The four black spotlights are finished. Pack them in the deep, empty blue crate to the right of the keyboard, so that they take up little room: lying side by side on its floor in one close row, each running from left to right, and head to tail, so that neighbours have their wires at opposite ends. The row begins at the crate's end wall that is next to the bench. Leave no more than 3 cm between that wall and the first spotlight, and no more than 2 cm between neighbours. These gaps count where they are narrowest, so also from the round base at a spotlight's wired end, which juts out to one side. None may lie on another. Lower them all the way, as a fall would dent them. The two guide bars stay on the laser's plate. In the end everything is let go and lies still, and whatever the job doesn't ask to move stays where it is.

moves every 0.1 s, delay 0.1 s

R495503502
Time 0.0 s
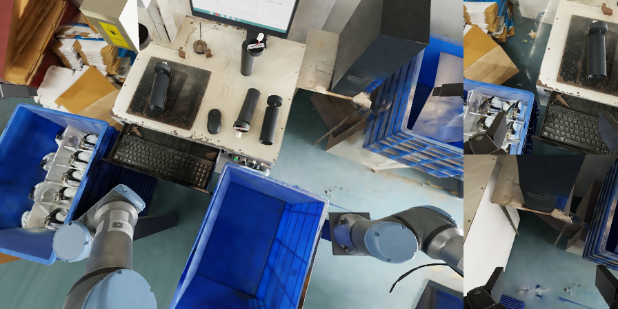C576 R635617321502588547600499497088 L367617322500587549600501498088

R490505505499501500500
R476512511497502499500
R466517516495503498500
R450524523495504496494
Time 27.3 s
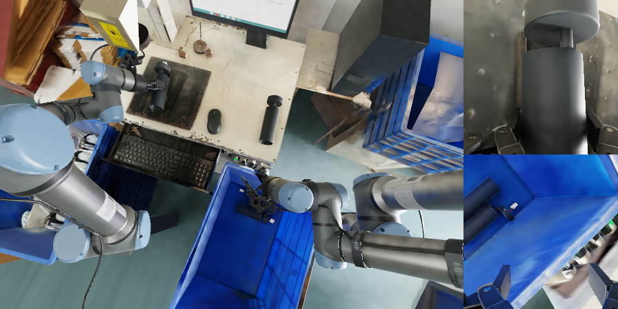C576 R529710278483596524458471586077 L419711381538586535592463490061

R513478531492538512500
R513478530492538512500
R513479531492538512500
R514479531492538512500
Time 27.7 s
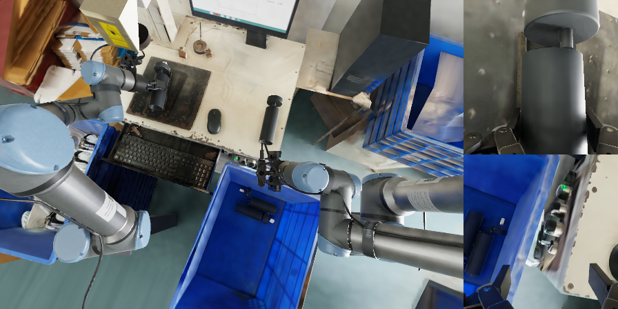C576 R533702289479595523507478597077 L419711381538586535592463490061

R513480532491538511500
R514480532491538511500
R514482532491537512500
R514482532491538512500
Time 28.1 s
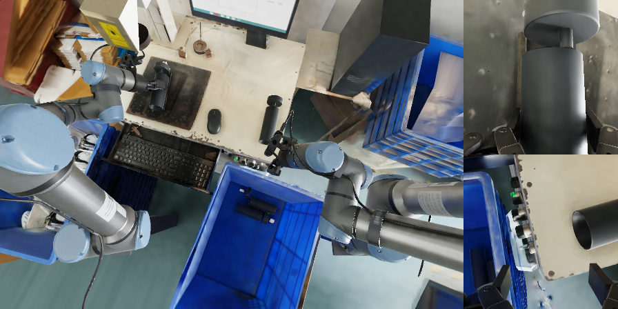C576 R538695301476594524554493584077 L419711381538586535592463490061

R513483533490538512500
R513483533490538512500
R513486534490537512500
R513488534490537512500
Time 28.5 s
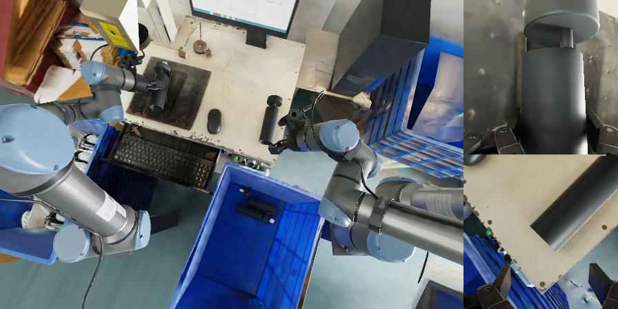C576 R543688313473593524587512548077 L419711381538586535592463490061

R511491536489537512500
R510495536489536512500
R506502534491531511500
R504509531492527509500
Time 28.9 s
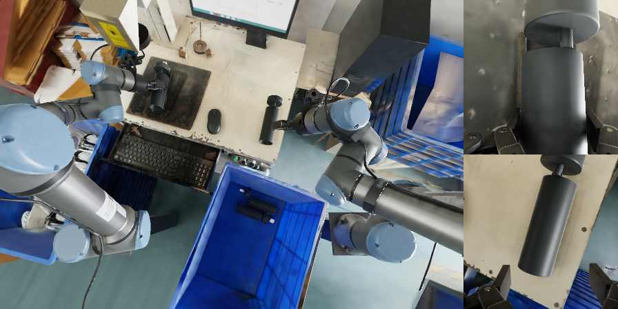C576 R547685326470592525595530502077 L419711381538586535592463490061

R498521525495518506500
R494529522496513505500
R492528514498505502500
R495521508
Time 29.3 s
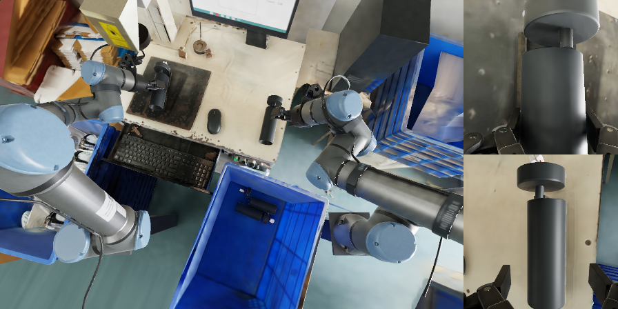C576 R546692335469591526590537479077 L419711381538586535592463490061

R497509503
R499504501
hold
hold
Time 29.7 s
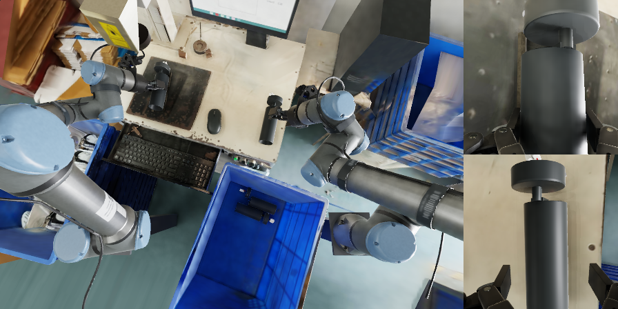C576 R545696336469591526590537478077 L419711381538586535592463490061

L500494500
L500488500
L501476496501501500490
L502470493502502499490
L511469477505508500490
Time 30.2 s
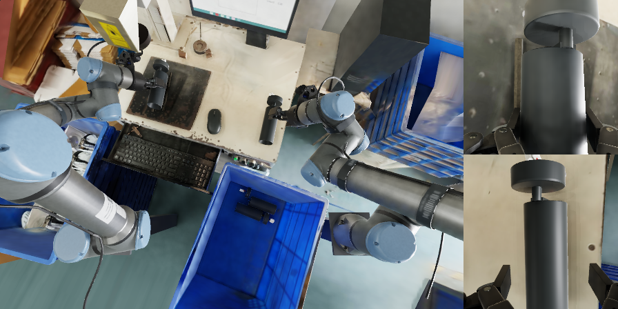C576 R545696336469592525590537478077 L419705381539585535592463489061

L519476463507513502490
L532484445508523508490
L540490437507530512490
L545493433506535515490
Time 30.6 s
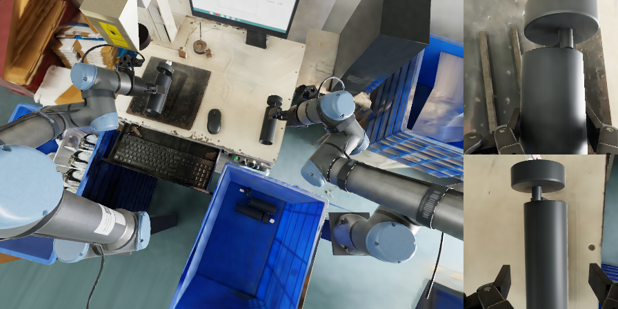C576 R545696336469592525590537478077 L427696367541584535590470468061

L544493436506536515490
L543492441506537515490
L541492443506538514490
L540493446506538513490
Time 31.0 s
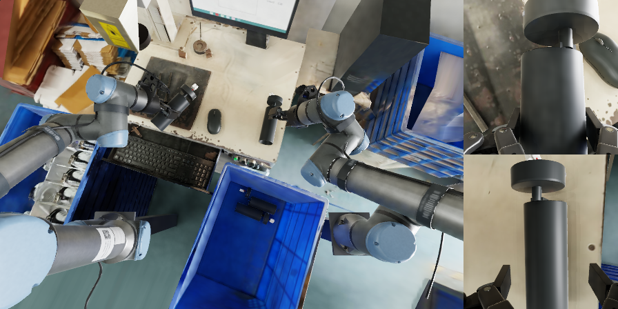C576 R545696336469592525590537478077 L443693344538590523569490428061

L538494447507538513490
L536498450507538513490
L535500451506539512490
L533504453505539512490
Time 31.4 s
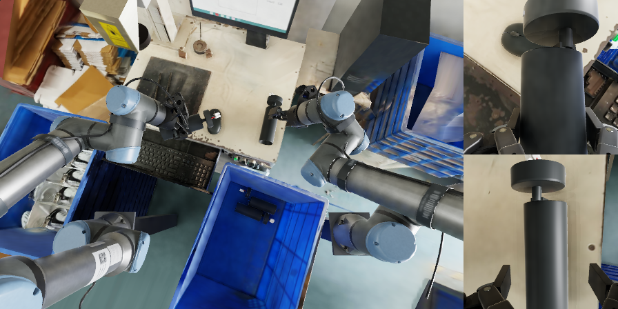C576 R545696336469592525590537478077 L457691326532594515528506404061

L533504454505539512490
L531507455504538512490
L531508456504538511490
L531512456503539511490
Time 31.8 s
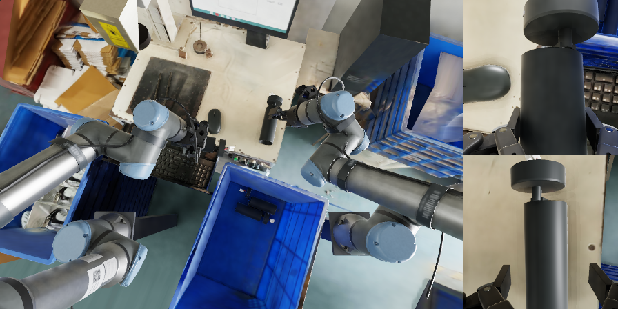C576 R545696336469592525590537478077 L469692309523597507477512403061

L531513456503539511490
L530515456502539511490
L529515456502539510490
L530518456502540510490
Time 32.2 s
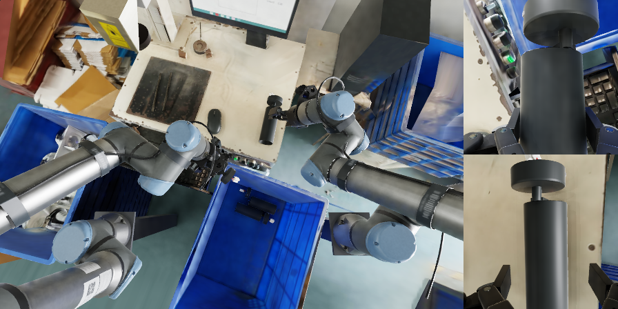C576 R545696336469592525590537478077 L480696293512599503433510427061

L530519456502540510490
L529522456501540510490
L528523456501540509490
L527526457501539510490
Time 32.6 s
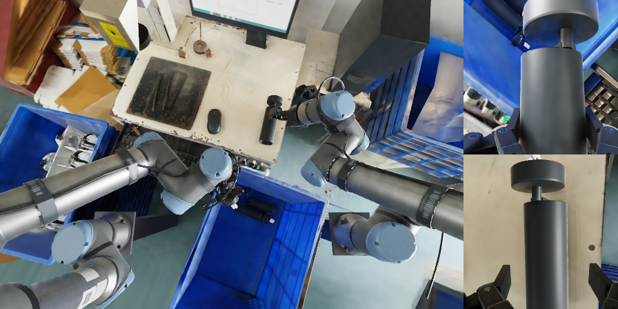C576 R545696336469592525590537478077 L491702277501600502405501470061

L526528458502539510490
L524533459502539511490
L522536460502540511490
L522541461503539511490
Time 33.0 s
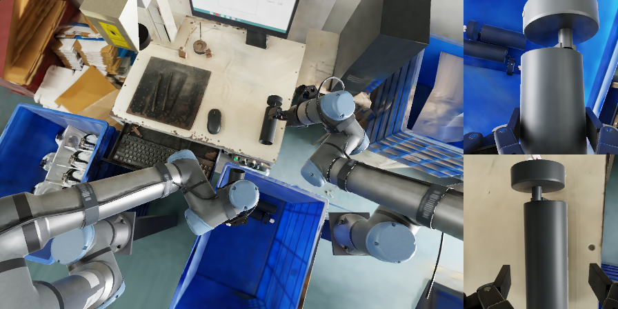C576 R545696336469592525590537478077 L501713262490599507402489519061

L522543461503539511490
L522550461503539512490
L523554462503539513490
L522561464503539514490
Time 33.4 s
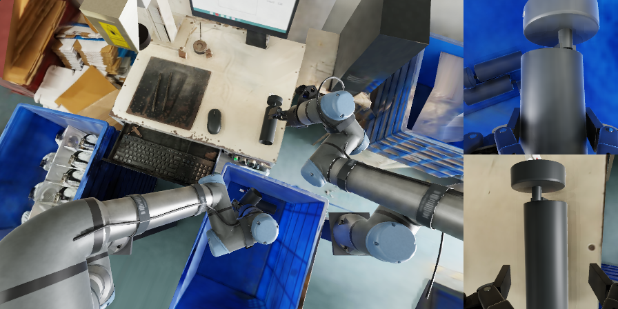C576 R545696336469592525590537478077 L510728248483597518426475563061

L521565464504538514490
L518569466504538515490
L517572466505537515490
L515575469506535514490
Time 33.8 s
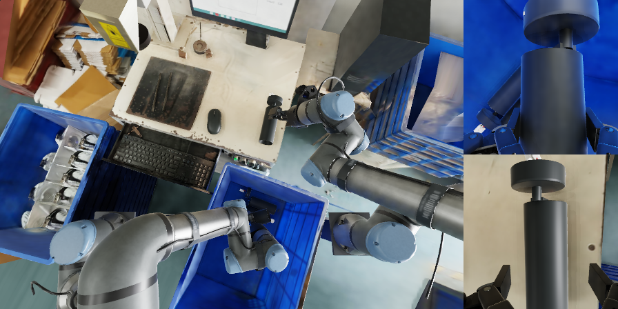C576 R545696336469592525590537478077 L518752235478592532469462587061

L514576470506532513490
L512577474507527512490
L511579476507524511490
L510580483506518509490
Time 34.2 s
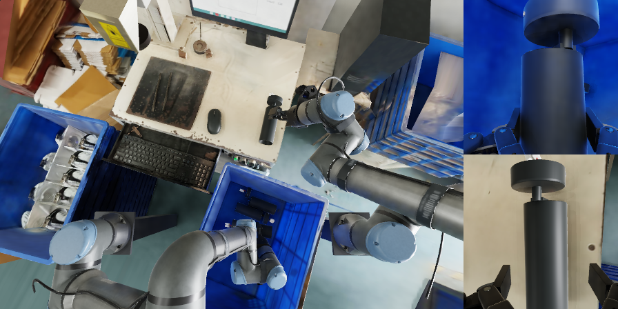C576 R545696336469592525590537478077 L524779225480585548511453588061

L508579488505515509490
L506568497503509507490
L503558502503505505490
L500539505501501503490
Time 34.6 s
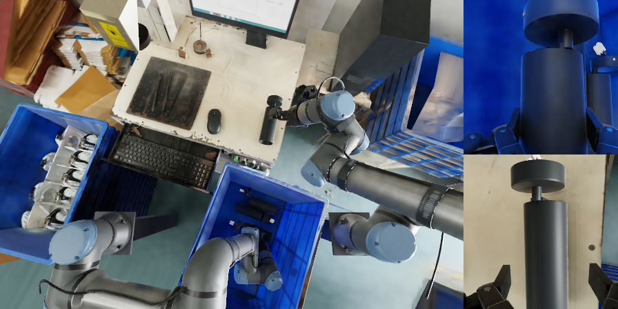C576 R545696336469592525590537478077 L528805221481581556530450582061

L499528505
L497513503
L497508502
L497502501
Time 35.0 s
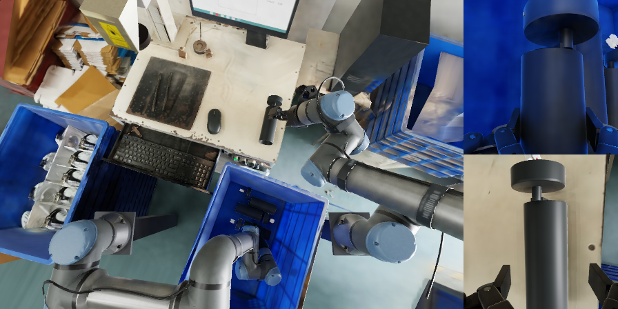C576 R545696336469592525590537478077 L529813222481580557531450581061

L497502501
L497502501
L497502501
L498502501
L498501500
hold
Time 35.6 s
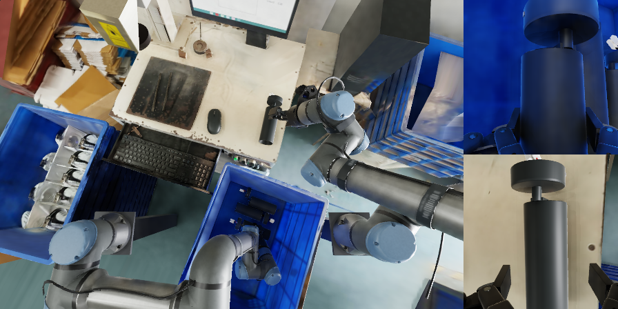C576 R545696336469592525590537478077 L528814222480580557531450581061

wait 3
L501504501
L502509503
L503515504
L503517506
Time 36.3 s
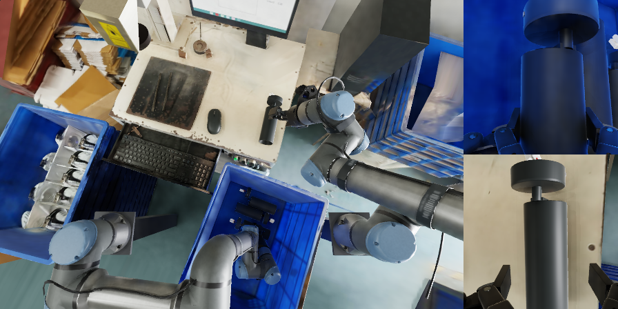C576 R545696336469592525590537478077 L528816223480580557531450581061

L502516505
L502513504
L502510503
L502508503
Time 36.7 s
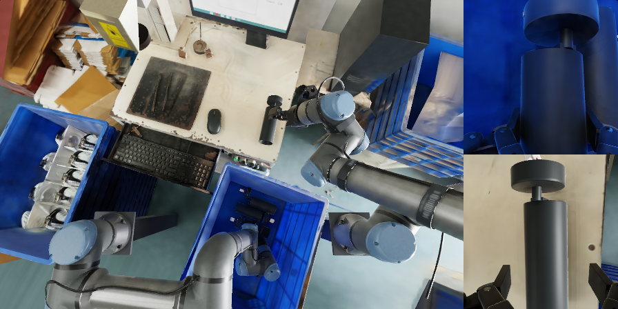C576 R545696336469592525590537478077 L529821224480580557531450581061

L501505502500500499514
L501502501500500499510
L500500500500500500510
L499500500500500500505
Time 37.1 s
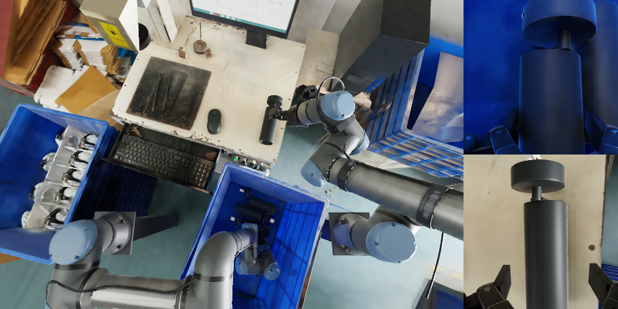C576 R545696336469592525590537478077 L529823225481580557531450581069

hold
hold
hold
hold
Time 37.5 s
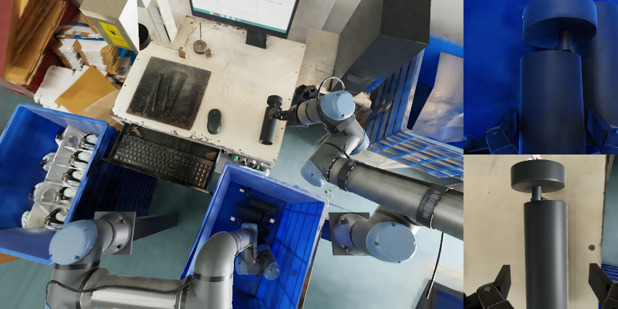C576 R545696336469592525590537478077 L529823225481580557531450581071

R498505501 L502495497
R496511503501500501500 L503491494
R492522507 L506479485
R490531509501500502500 L507472479
R489532509 L505458478500499496500
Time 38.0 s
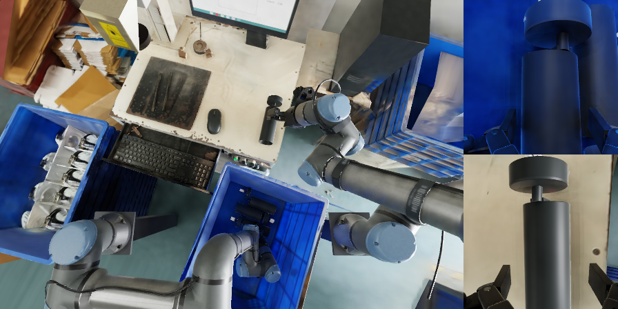C576 R543701338468591526590538478077 L530818222480580557531450581071

R489528508 L501452482499497493500
R492520506 L492437491499493489500
R493516505 L486430499499490488500
R496507503500500500460 L479424509500488488500
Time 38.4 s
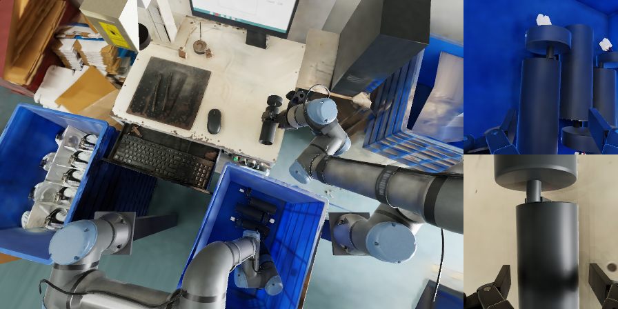C576 R540711340467591526589539478077 L529800216484582555522448583071

R498502502500500500460 L477425515500487490500
R499498501500500500460 L474427520500485491500
R500498500500500500460 L473428522500485491500
R499497500500500500460 L471429524500484491500
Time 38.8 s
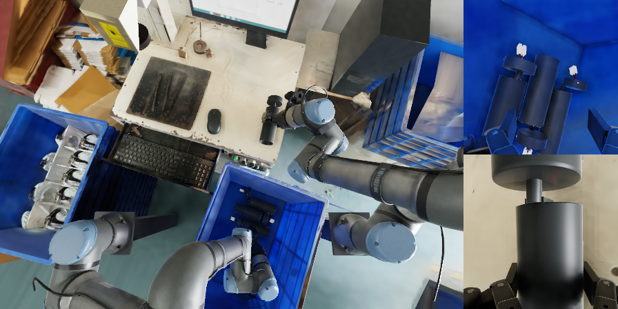C576 R539713341467591526590538478062 L520773222486584553501447585071

R499497500501499500460 L470429525500484491500
R499498501 L470431526500483491505
R499498501 L468432527500482491505
L466434528501480490506
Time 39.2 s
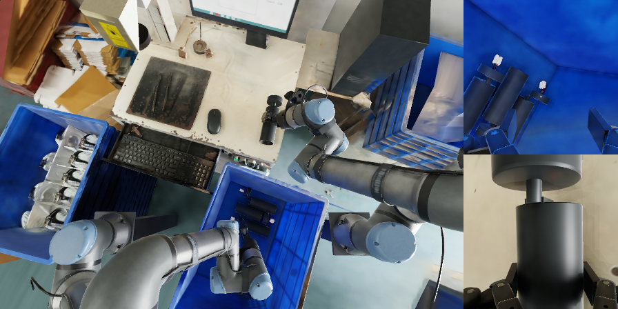C576 R539712341467591526590538479062 L509747231484585550478448582074

L465434529501479489500
L461437529501477487500
L459439530500475487500
L455443532499471485500
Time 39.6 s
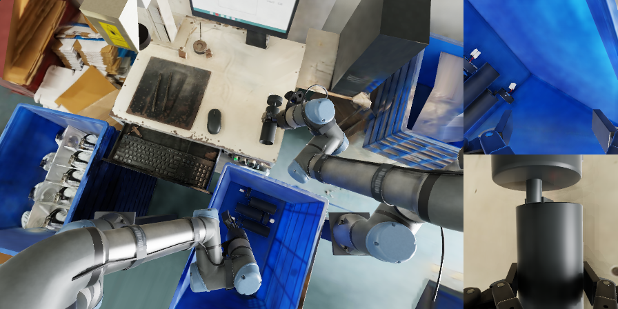C576 R539712341467591526590538479062 L495724242483587547449452571078

L453446533499468484500
L450451533500465483500
L451455532500464484500
L452459531500463484500
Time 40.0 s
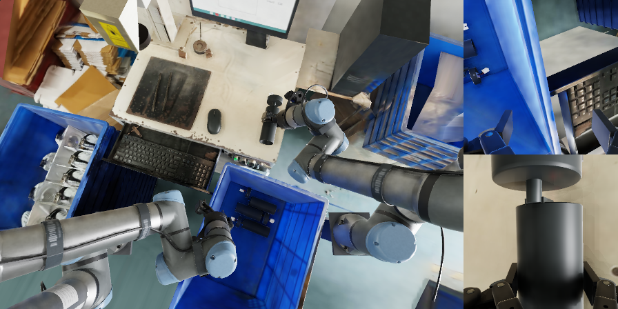C576 R539712341467591526590539479062 L478704254484591539416466543078

L454461530500464484500
L455464529501463485500
L456465529501463486500
L458468527502464486500
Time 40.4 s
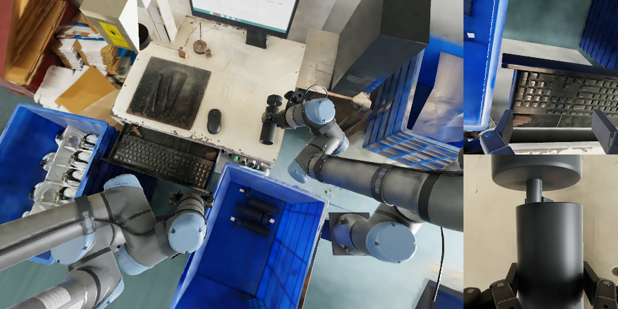C576 R539712341467591526590539479062 L461690265485593532401484499078

L460469526502465487500
L467475521502470489500
L473479517501474491500
L483486511501484494500
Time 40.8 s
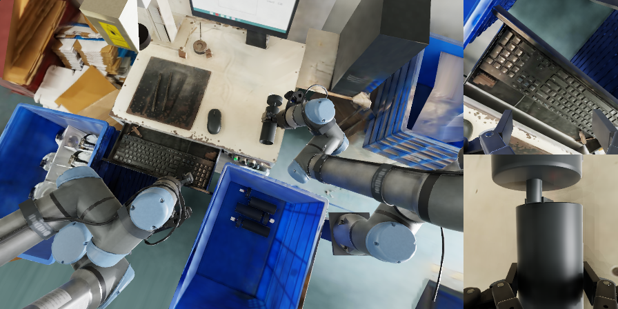C576 R539712341467591526590539479062 L447680274487595528409500458078

L488490508501489496500
L495495504501496498500
L498498502
hold
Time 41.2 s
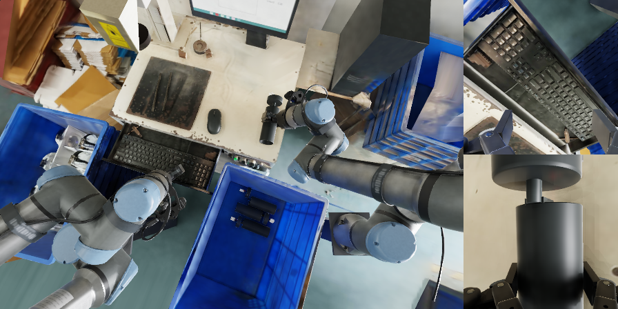C576 R539712341467591526590539479062 L443676276488595528415504447078

hold
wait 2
R500494500
R500488500
R500475497499501500490
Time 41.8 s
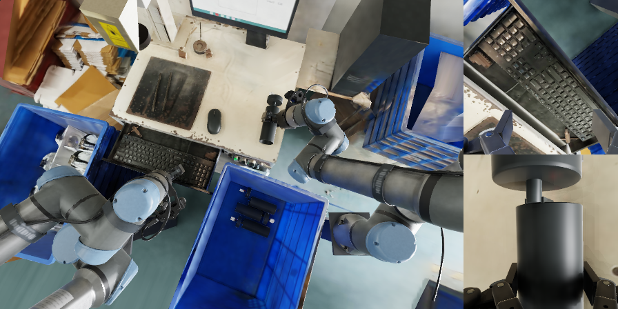C576 R539711341467591527590539479062 L443676276488595528415505447078

R500466495498502500490
R497465481494508497490
R494471469491512495490
R491484449487519491490
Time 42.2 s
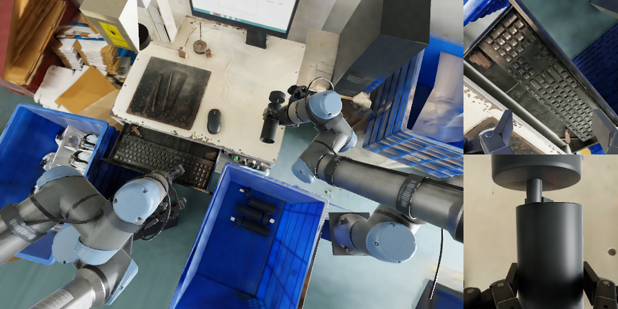C576 R539700337470592524589536472062 L443676276488595528415505447078

R490492439486522489490
R489501430487525487490
R488504429489526486490
R489509429492526484490
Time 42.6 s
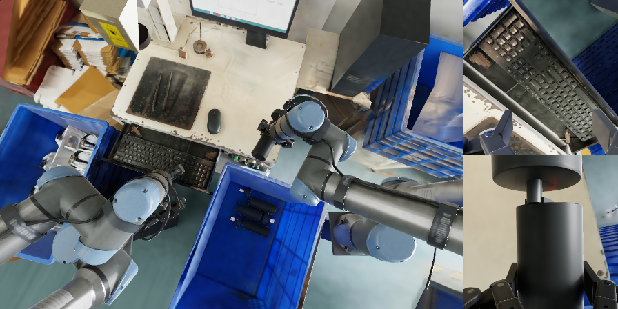C576 R535697314489598514581517443062 L443676276488595528415505447078

R489511429494526483490
R490513429497525483490
R490515429499526483490
R490521429503526484490
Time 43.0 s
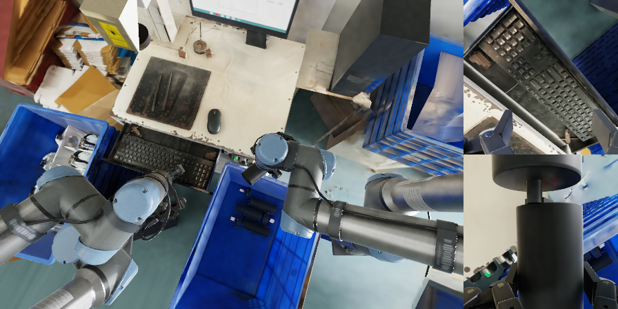C576 R531701288513599507559498419062 L443676276488595528415505447078

R489525430505526484490
R489536432509524487490
R489543436510522489490
R491554442512519493490
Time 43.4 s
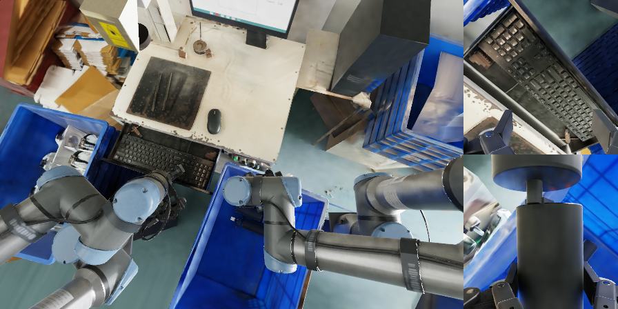C576 R526711263533594507530496405062 L443676276488595528415505447078

R491558447512517496490
R491562450513515499490
R492564452513514499490
R493566454513513501490
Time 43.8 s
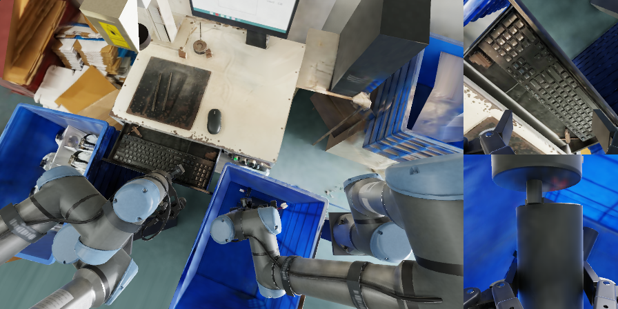C576 R522731243539591513509511401062 L443676276488595528415505447078

R492567456514512502490
R492567457514511503490
R492567459513511503490
R493569461512511505490
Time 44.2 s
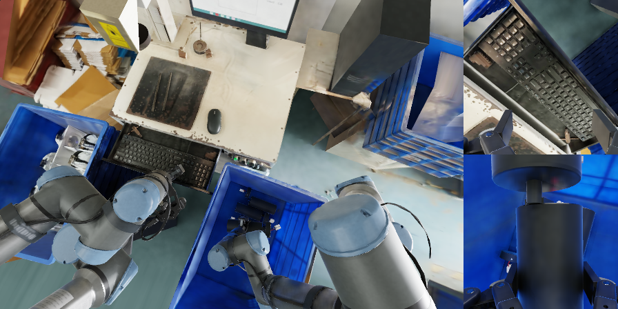C576 R518756227539589523493527404062 L443676276488595528415505447078

R493570462512511506490
R494572466512511506490
R494573468511510506490
R497574477509508506490
